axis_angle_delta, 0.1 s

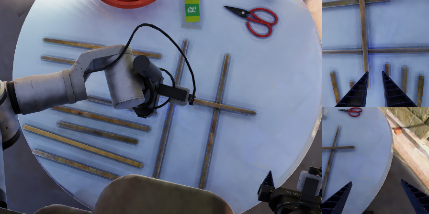R 244 -315 131, 71 0 -71, 1 -100 0, 103. L 380 49 64, 9 -28 -96, -99 1 -10, 30. Camera 136 -15 1143, 21 5 -98, 21 -98 0

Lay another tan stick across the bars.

right position: 0.0 0.0 0.0; gripper: 10.3
left position: -0.7 3.3 -0.1; rotation: -0.56 0.83 0.02 1.8
